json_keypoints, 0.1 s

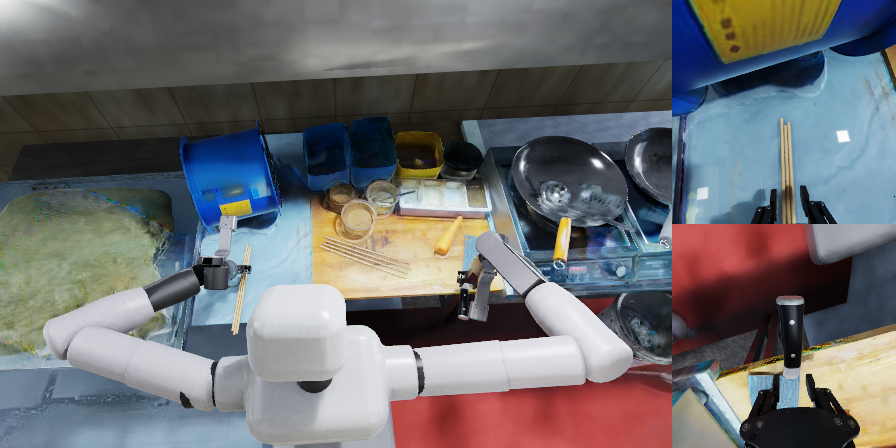R 291 -445 48, 8 -3 -100, 31 95 0, 31. L 391 247 35, 42 -4 -91, -9 -100 0, 29. Camera -137 -46 1193, 50 -1 -87, -5 -100 -2
{"right": {"points": [281.5, -441.3, 167.7, 283.2, -468.9, 48.2, 299.0, -420.2, 48.2]}, "left": {"points": [341.0, 252.4, 144.2, 388.9, 223.1, 35.4, 393.4, 271.7, 35.2]}}

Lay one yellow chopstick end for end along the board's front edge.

{"right": {"points": [281.4, -441.1, 181.8, 286.1, -462.1, 62.3, 297.8, -426.3, 62.3]}, "left": {"points": [341.0, 252.4, 144.1, 388.9, 223.2, 35.3, 393.3, 271.7, 35.1]}}
